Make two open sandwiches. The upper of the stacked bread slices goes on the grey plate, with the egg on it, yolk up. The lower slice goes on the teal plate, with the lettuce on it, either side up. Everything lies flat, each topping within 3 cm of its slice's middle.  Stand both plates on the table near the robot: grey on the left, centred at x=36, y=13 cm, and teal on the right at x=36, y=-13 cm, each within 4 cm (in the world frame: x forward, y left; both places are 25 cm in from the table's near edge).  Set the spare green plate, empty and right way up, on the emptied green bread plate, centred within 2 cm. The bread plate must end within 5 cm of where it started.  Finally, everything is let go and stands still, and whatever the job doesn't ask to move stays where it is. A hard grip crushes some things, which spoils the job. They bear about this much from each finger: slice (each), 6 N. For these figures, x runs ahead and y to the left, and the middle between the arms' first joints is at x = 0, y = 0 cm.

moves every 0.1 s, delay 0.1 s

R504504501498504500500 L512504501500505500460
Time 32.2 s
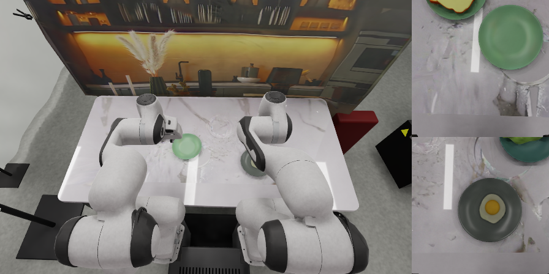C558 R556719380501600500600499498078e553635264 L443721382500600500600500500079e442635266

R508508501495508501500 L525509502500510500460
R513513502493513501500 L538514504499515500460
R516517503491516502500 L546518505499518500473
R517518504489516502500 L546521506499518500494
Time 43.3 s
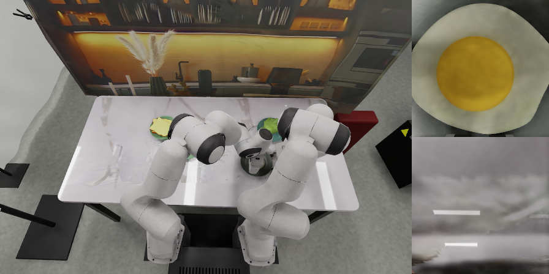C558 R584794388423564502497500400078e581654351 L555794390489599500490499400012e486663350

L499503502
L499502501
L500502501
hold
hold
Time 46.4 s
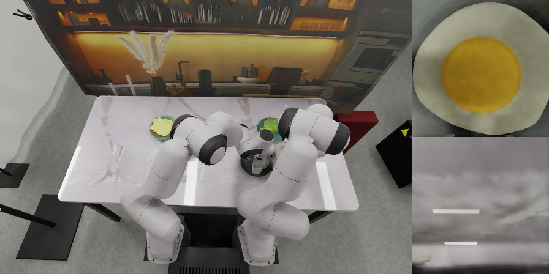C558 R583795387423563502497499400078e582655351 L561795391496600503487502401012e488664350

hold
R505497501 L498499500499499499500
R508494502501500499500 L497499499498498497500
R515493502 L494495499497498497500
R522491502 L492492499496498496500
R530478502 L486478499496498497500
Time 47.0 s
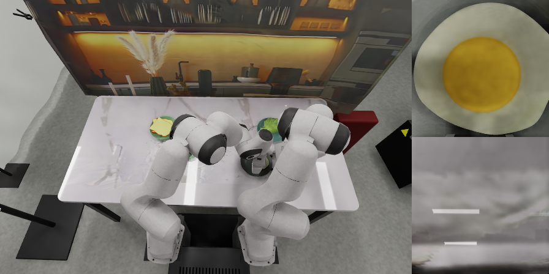C558 R583795387423563502497499400078e582655351 L561795391498600503488503401012e487664350

R538465502 L480464498497498498500
R537462502504496496500 L470458500497495498500
R532464501506493493500 L462455502498493499500
R525469499507491492500 L456458503498491499500
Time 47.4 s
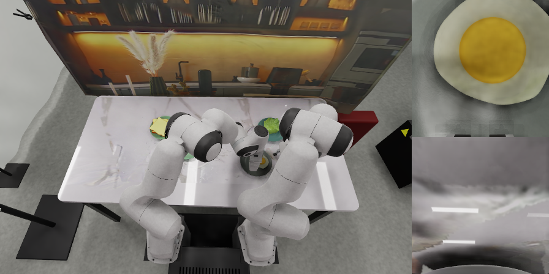C558 R589789387423564501500501400078e582652348 L556791394499600501491501400012e483660351

R519476497508488491500 L452464503498490500500
R515483494508487491500 L451469502498489500500
R513488493509486490500 L451473502499489499500
R512492494507490491500 L464477499499492499500
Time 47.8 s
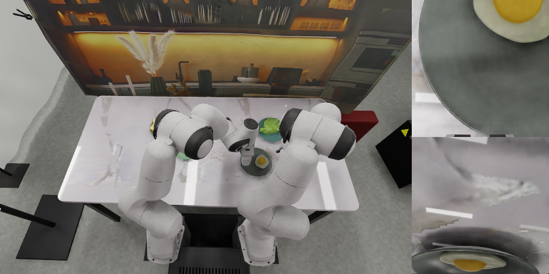C558 R592783387426568496512507401078e580648344 L543784399499600501501501400012e475653349

R512492494508490490500 L464478500499492499500
R513492494509489489500 L462477501499491499500
R514491494510487488500 L458476504499489499500
R513491495508490490500 L465478502499492499500
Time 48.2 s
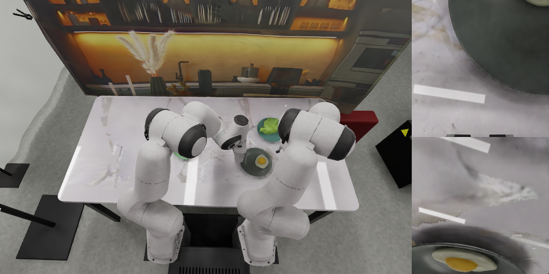C558 R592782386431572493523513404078e578646343 L532781401499600500510500400012e470649347

R512490495508490490500 L463478503500491499500
R513490495509489490500 L461478503500491499500
R514490494511487490500 L457477505500489499500
R513491495509490491500 L465480502500492500500
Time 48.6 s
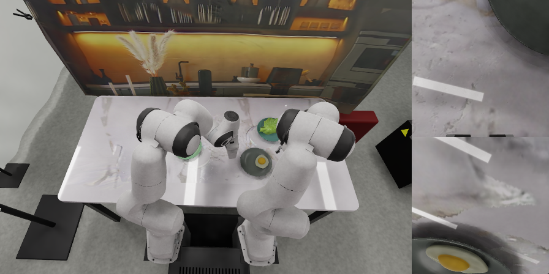C558 R593781386436577491534518408078e576644341 L521778405500600500519500402012e465646345

R512490495510490492500 L463479503500491500500
R512490495510488492500 L462479503500491500500
R513490495512487491500 L458478505500490499500
R512491497510490492500 L466480502500492499500
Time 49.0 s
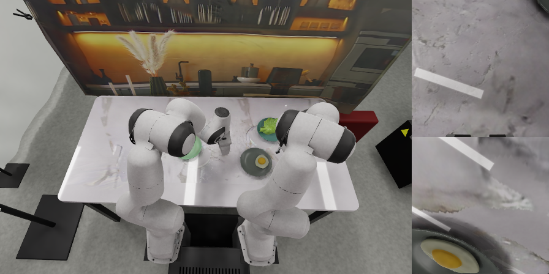C558 R594780385441580490545523414078e575642338 L510775409499600500528500404012e460643343

R511490497510490493500 L464480503500491499500
R511490496511488493500 L462479503499491499500
R512490496512487493500 L458478505499490499500
R511491497510490494500 L466481502499492500500
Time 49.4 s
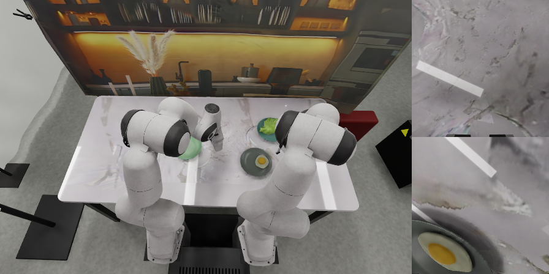C558 R595779384444583491555529422078e574641336 L499773413500600500536500407012e456641341

R511490497511490494500 L465480502499491500500
R511490497512488495500 L464480501499490500500
R512490497513487495500 L459479503498489500500
R511491497510490495500 L467481500498492500500
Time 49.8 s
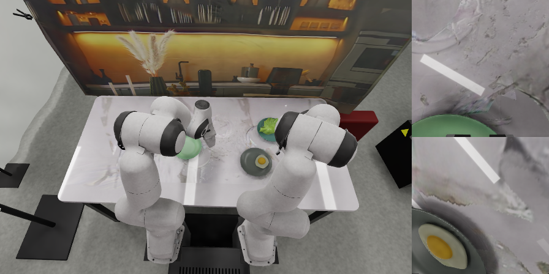C558 R595777383446584493564535432078e573639334 L489770417500600501545501411012e453639340

R512490497511490496500 L465480500498492500500
R512490496512489496500 L464479500497491500500
R513489496513488497500 L460478502497490500500
R513490496511491497500 L468480499497492500500
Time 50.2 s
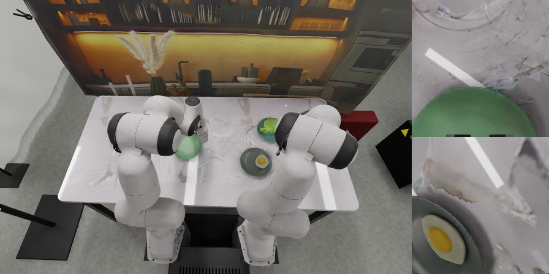C558 R595776383447585494571541443078e572638332 L477768421500600502553502415012e450638339

R513490497511491498500 L467480501497492500500
R512490497512490498500 L466480502497491500500
R512489497513488499500 L462478504497490499500
R511490497511491499500 L470480503497492499500
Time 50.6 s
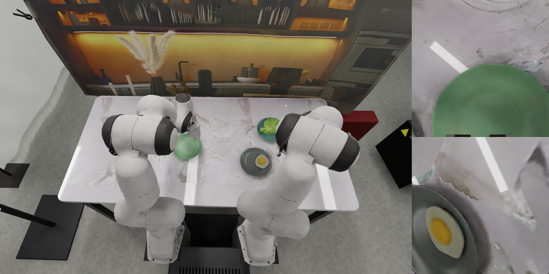C558 R596775382447585496577546455078e572637330 L466765424499600502560502420012e447637337

R511490497511491500500 L469479504497491499500
R510489497511491501500 L468479505497490499500
R509488497512489503500 L464478507497489499500
R509488498510492502500 L472480505497492498500
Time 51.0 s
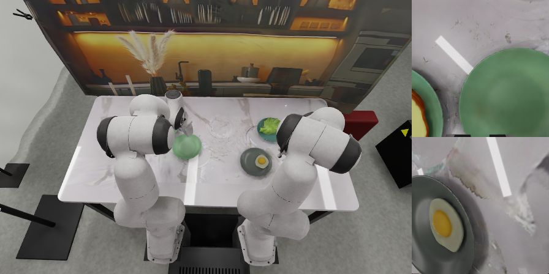C558 R597774381446584497581550469078e573637329 L455762427499600503567503426012e444637337

R509488499510493502500 L471480506497491498500
R509488500510492502500 L469480506496491498500
R509488500511491503500 L465479508496490498500
R509489501509494502500 L474481506497492498500
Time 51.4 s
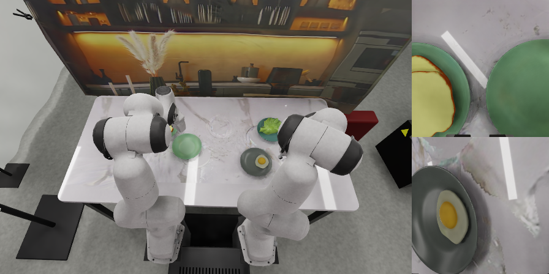C558 R597773380444583498582555481078e573637328 L444759431498600502574503432012e442637336

R510490501508495502500 L474482507497492498500
R510490502508495501500 L476484506497492498500
R510490503508495501500 L476485507497492497500
R510490504507497501500 L483487505497493497500
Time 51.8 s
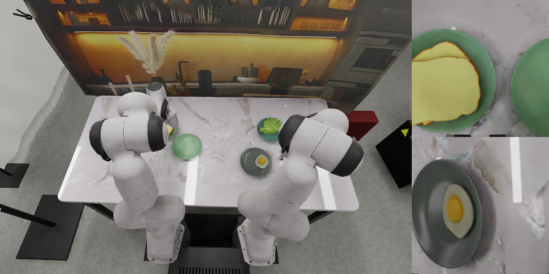C558 R597772379442581498581558490078e574636328 L434756434498600503579503439012e440637336

R510490504506498501500 L486489505497494497500
R511491504505499501500 L490490504496495497500
R511491504505499500500 L491491504496495497500
R511492504505500500500 L492491504497496497500
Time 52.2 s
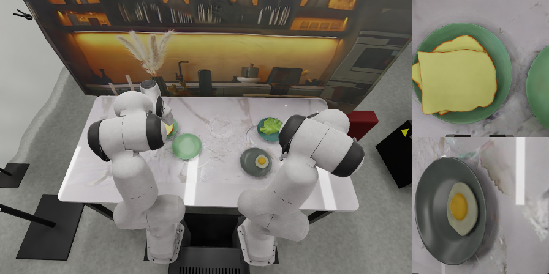C558 R597772378441581498581559495078e574636327 L427754435498600503582503443012e438637337

R511492504504500500500 L494491503497496497500
R509493504504500500500 L498492502497497497500
R506495502 L499491501497497497500
R503497501 L498491502497497497500
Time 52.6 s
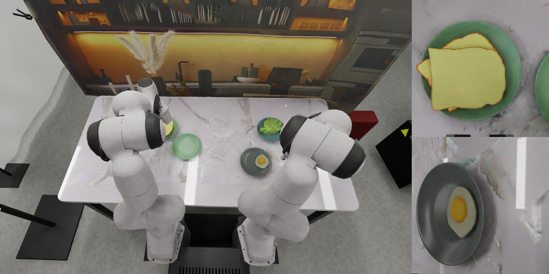C558 R599770379441581501581559498078e574636326 L424754437498600503583503445012e438638338

L497491502497496497500
L497491501497497497500
L500492500497497497500
L503493499497498497500
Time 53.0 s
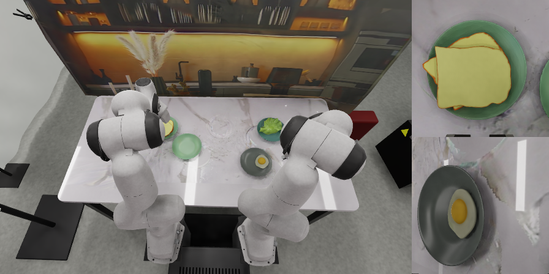C558 R600769380441581502581559498078e574636326 L422753438498600503584503446012e437638338

L505493499497498497500
L505493499497498497500
L505492499497498497500
L505493499497499498500
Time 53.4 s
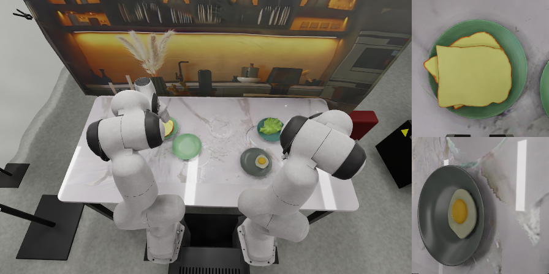C558 R600769380441581502581559498078e574636326 L422753438498600502585502447012e437638338

L504495499
L504497499
L502498498
L501499498
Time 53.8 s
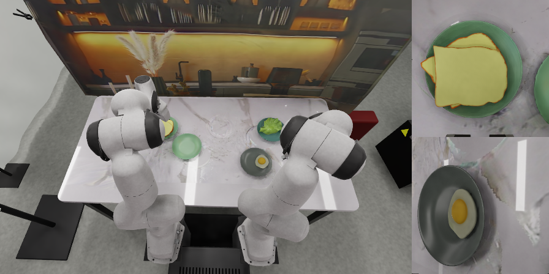C558 R600769380441581502581559498078e574636326 L423752438500600500585500448012e437638338

L500499498
hold
hold
hold
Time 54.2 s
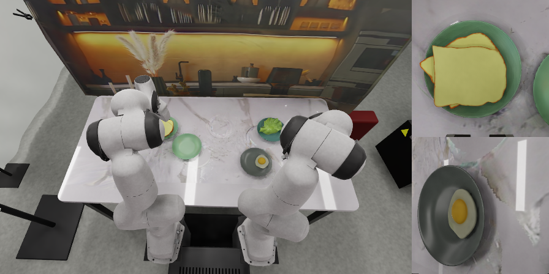C558 R600769379441581502581559498078e574636326 L423751438500600499585500448012e437638338

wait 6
R501502501502497498500 L514502494500503500500
R502503502505493497500 L528503490500506500500
R503505503507490496500 L541503487500509501500
R503506504509488495500 L547502486500511501500
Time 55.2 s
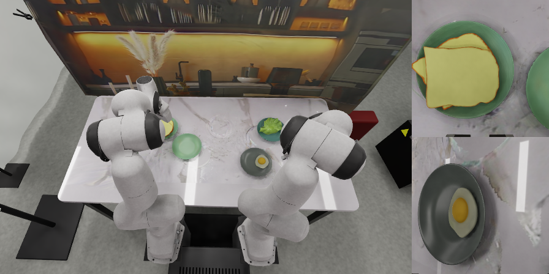C558 R600770379441581502581559503078e574636326 L427752436501600498584499445012e438637337

R503508504509487494500 L547502486501512502500
R502507504507490495500 L535502490501510502500
R501507505507490494500 L532502490502510502500
R502507505508489494500 L533503490502510503500
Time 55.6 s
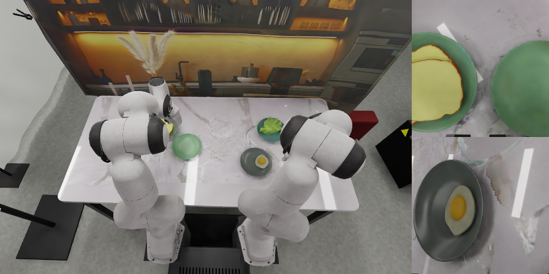C558 R601771380443582502581556516078e574636326 L441753431501600496578497437012e441636334

R502507505509488494500 L538504489502511503500
R501506505507490495500 L532503492503510503500
R501506505508490495500 L534503492503510502500
R501507505509489495500 L536503492503510502500
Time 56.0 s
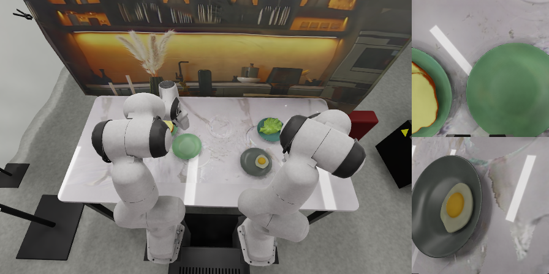C558 R601772380446584503581551529078e574636327 L452753427500600495571496430012e444635332

R502507505510488494500 L540504491503511502500
R502507505508491495500 L533503493504509502500
R502506505508490496500 L535504493504509503500
R502506505509490496500 L536504492504510503500
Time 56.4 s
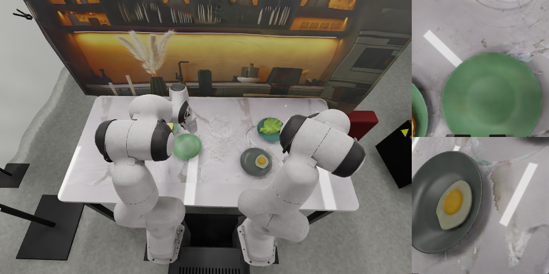C558 R602773381448585504578546542078e574637327 L464754423499600494564496423012e446634331

R503507505510488496500 L541504491503511502500
R503506505508491496500 L534503494503509502500
R503506504508491497500 L535503494503509502500
R503506505509490498500 L536503493503510502500
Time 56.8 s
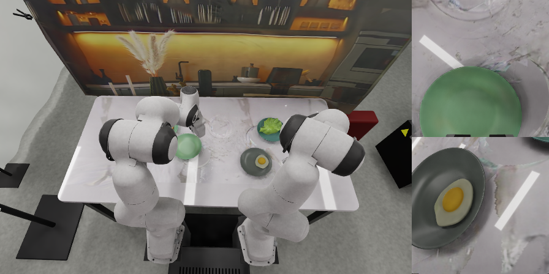C558 R602774382449586505574540554078e575637328 L475755419498600494556497417012e449634330

R504506505510488498500 L541504492503511502500
R504506505509491498500 L535504494503509501500
R505506506509491499500 L536505494503509501500
R505506507509490500500 L538506494503510501500
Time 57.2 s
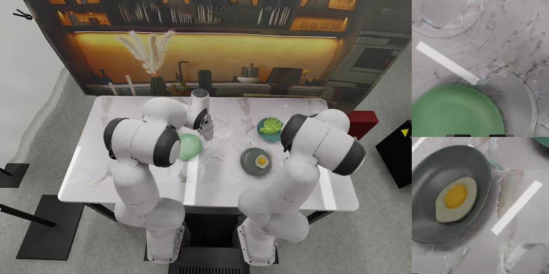C558 R602776382449585507568535565078e576638329 L487755415496600495548497412012e451634329

R506507508510488500500 L542507493503511501500
R506506508508490500500 L536507495503509501500
R506505509508490501500 L538508496502509501500
R505505510509490502500 L541509497502509501500
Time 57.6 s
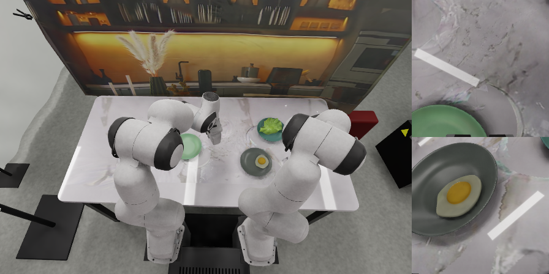C558 R603777382448585509560529574078e577638330 L497755410495600496539498408012e454634328

R505505510510489503500 L546510497502510501500
R504504509508491503500 L540509500502509501500
R504504509508490504500 L542509500501509501500
R504504510508489504500 L544509500501510501500
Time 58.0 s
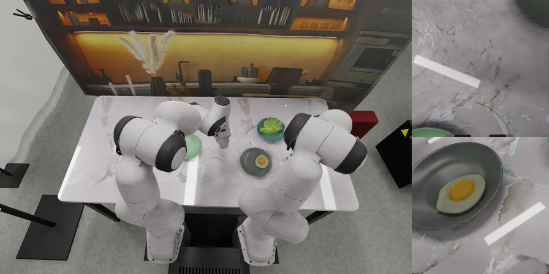C558 R604778383445583510552524582078e579640331 L508756405494600497531499405012e456635329

R504504510509488505500 L548509499501511501500
R504504510508490504500 L541509501501509501500
R505504510507490505500 L542509499500509501500
R504505510508489506500 L544509499500509502500
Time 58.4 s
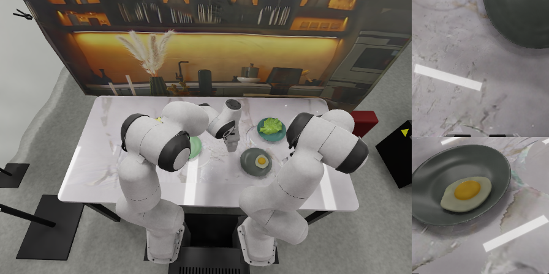C558 R604779384441580510541519589078e582642333 L520757402493600498521500402012e460636331

R505505510508488507500 L548509497500510502500
R505505509506490506500 L542509499500508502500
R506505508506490506500 L543509499500509502500
R505505508506489506500 L544510499500510502500
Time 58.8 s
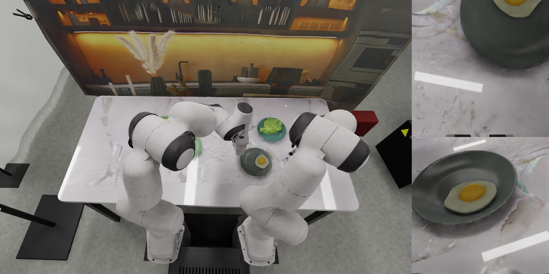C558 R604780385436576510531514594078e585644335 L531757398492600499512500401012e463638333

R505505508507487506500 L549510497500511502500
R505504507505489505500 L542510499500508501500
R506504506505489505500 L544510498500508502500
R506504506505489505500 L542510499500508502500
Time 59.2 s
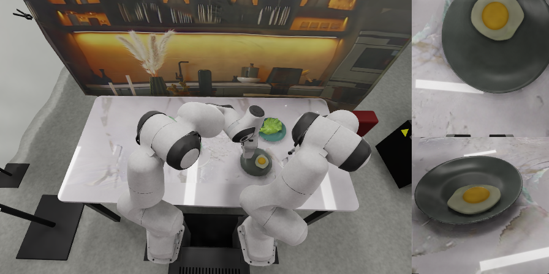C558 R604782386431571509521509597078e588647336 L543758394492600499502499400012e467641336

R506504506505489505500 L541510500500508502500
R506503505503491504500 L534510501501507501500
R506503505503492503500 L530510502501506501500
R505502505502492503500 L526510503501505502500
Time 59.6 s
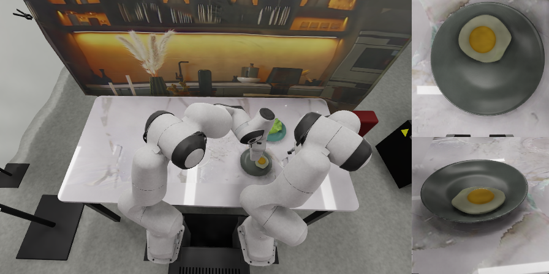C558 R605782386427568507513505599078e590649338 L552758392491600500494499400012e471644338

R505502504502493503500 L524509504500504502500
R505502504502494502500 L522509504500504502500
R505502504502494502500 L520509504501503501500
R504501503501495502500 L516509505501503501500
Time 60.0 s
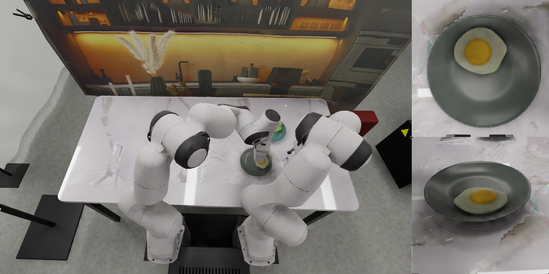C558 R605783387425566505508502600078e592650339 L557759390490600500490499400012e474645339

R504500504501495501500 L515508504
R504500504501496501500 L515508504501503501500
R504500503501495501500 L516508504501503501500
R504500503501496502500 L516508503501503501500
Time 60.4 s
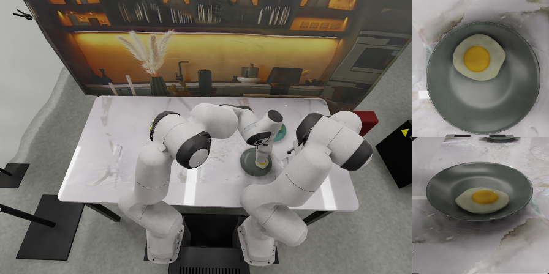C558 R606783387424565504505501600078e593651339 L559759390491600500488499401012e475646340

R503501502 L514508504
R502501501 L511508505
L509508506
L508508506
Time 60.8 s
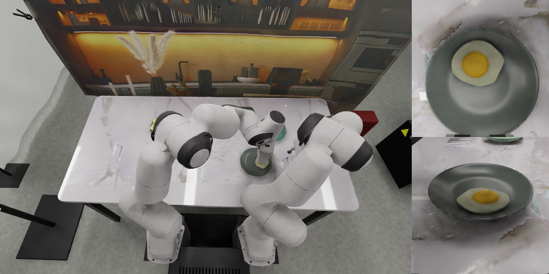C558 R606783387423564502503500600078e594652339 L561759389491600501487499401012e476647340

L507508506
L507507505
L505506503
L503503502
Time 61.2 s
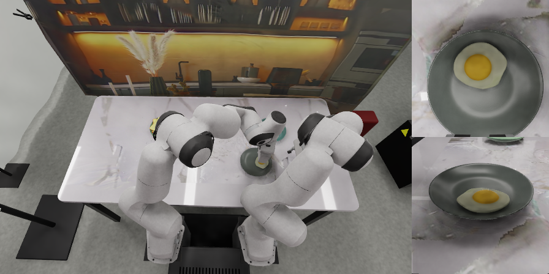C558 R606783388423564502502500600078e594653339 L563761390490600501486500401012e477649341

hold
L499499501
L498498501
L497498500
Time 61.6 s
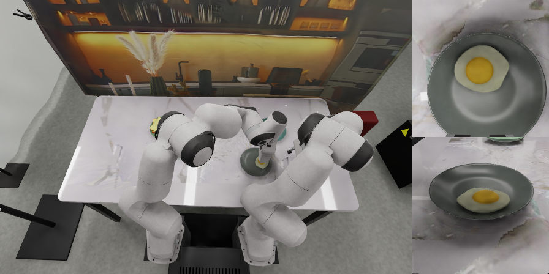C558 R606783388423564502502500600078e594653339 L564762391490599501486500401012e478650342

L497498500
L498498499
L498498499
L498498499
L498498499
L498498499
L498499499
L498499498
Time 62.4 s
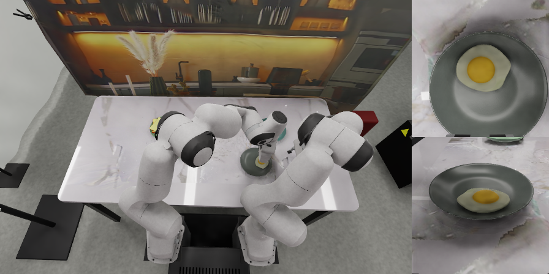C558 R606783388423564502502500600078e594653339 L564761391490599501486500401012e478650342

L498500498
L498500498
L499501499
L499500499
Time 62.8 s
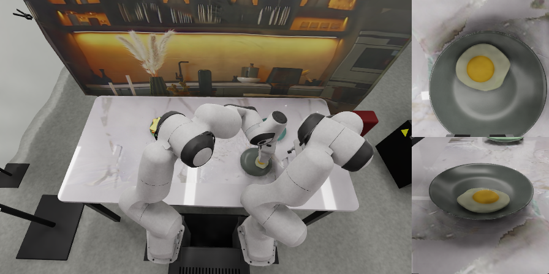C558 R606783388423564502502500600078e594653339 L563761391490599502486500401012e478649342

hold
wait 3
R487503502499498499500 L498513498500496500500
R475506504499495499500 L496525497499493500500
R463510506499493499500 L494538495500489500500
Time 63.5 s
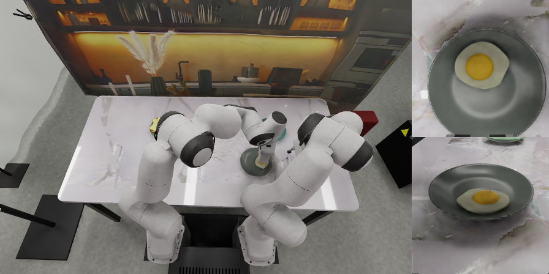C558 R605783388423563501501500600078e594653340 L562762390489599501488500401012e478649342

R457513507499492498500 L495548495500487499500
R464513506499493497500 L498545496500489498500
R470516504500495497500 L499547496500489498500
R476518503500496497500 L500546497501489497500
